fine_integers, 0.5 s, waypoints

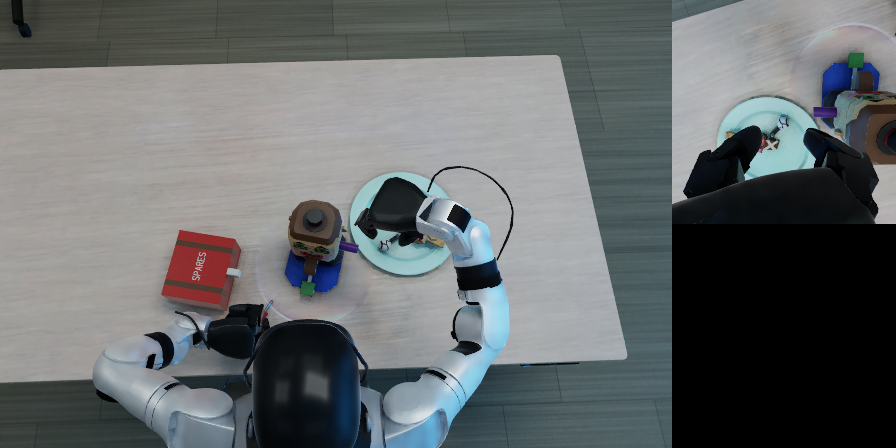R 303 -129 239, -10 0 -99, 23 97 -3, 37, tips -10 59 131, -12 103 130, -47 40 57. L 199 113 40, 63 -40 -67, -53 -85 0, 15, tips 2 72 121, 1 95 127, 45 46 56. Camera 28 -32 1064, 34 -1 -94, -1 -100 1
30303,-12909,23936,-3512,-30210,218,3653,-1007,5935,13110,-1177,10305,12973,-4716,4043,5711,19909,11333,3995,25775,-7401,11388,1504,179,7204,12148,115,9467,12671,4497,4626,5637

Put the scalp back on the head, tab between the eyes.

29137,-14943,24167,-3567,-30201,254,4314,-997,6002,13100,-1160,10250,12963,-4716,4043,5709,19922,11358,3958,25775,-7453,11456,0,180,7203,12148,121,9491,12680,4496,4626,5635
